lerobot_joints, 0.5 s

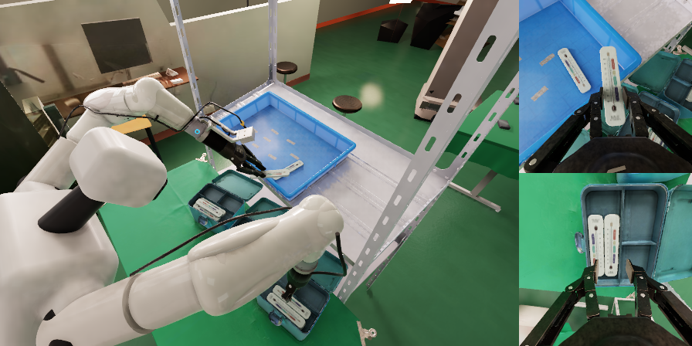R joints 151 -62 -153 36 -31 -86 -21, 440 -359 209, 1 5 -100, 98 19 2, 43. L joints -145 70 80 -77 89 69 -109, 594 -26 386, 56 -46 -69, -66 -75 -3, 31. Camera 178 -517 1047, 44 54 -72, 77 -64 0
{"right_j1.pos": 150.7, "right_j2.pos": -61.7, "right_j3.pos": -153.4, "right_j4.pos": 36.1, "right_j5.pos": -31.1, "right_j6.pos": -85.7, "right_j7.pos": -20.9, "right_grip.pos": 44, "left_j1.pos": -145.0, "left_j2.pos": 69.7, "left_j3.pos": 79.6, "left_j4.pos": -77.3, "left_j5.pos": 89.1, "left_j6.pos": 69.1, "left_j7.pos": -109.2, "left_grip.pos": 31}

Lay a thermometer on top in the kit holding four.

{"right_j1.pos": 154.9, "right_j2.pos": -66.1, "right_j3.pos": -151.4, "right_j4.pos": 29.2, "right_j5.pos": -26.3, "right_j6.pos": -97.6, "right_j7.pos": -14.5, "right_grip.pos": 44, "left_j1.pos": -135.6, "left_j2.pos": 65.6, "left_j3.pos": 74.2, "left_j4.pos": -78.2, "left_j5.pos": 75.5, "left_j6.pos": 71.5, "left_j7.pos": -82.9, "left_grip.pos": 19}
